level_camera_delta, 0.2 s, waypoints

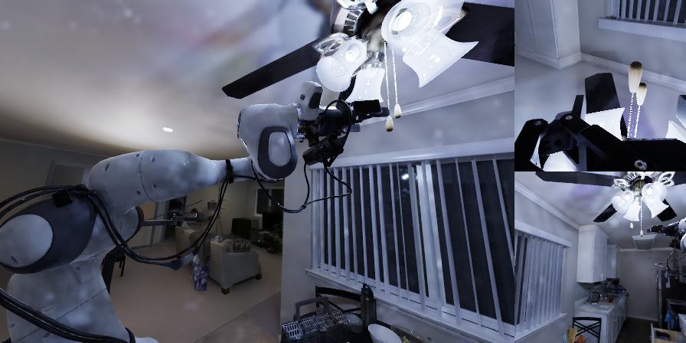R 287 -214 396, 98 -14 11, -11 0 99, 86. Camera 867, -1 -16 99, 100 -6 0

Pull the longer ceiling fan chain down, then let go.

R513501506500500498489
